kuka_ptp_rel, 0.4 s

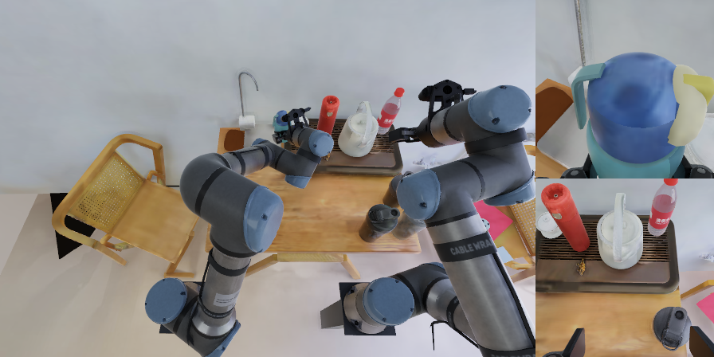R joints -72 -54 -111 -78 82 16, 378 -362 424, 47 0 -88, -1 -100 0, 88. L joints -121 -124 -98 -15 131 -46, 641 -33 147, 69 35 -63, 46 -89 0, 64. Camera -85 1 1039, 49 3 -87, 1 -100 -3

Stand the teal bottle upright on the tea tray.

L: PTP_REL {A1 -4.34, A2 -3.07, A3 1.18, A4 -1.89, A5 2.00, A6 -5.42}
L: GRIP(24.1)
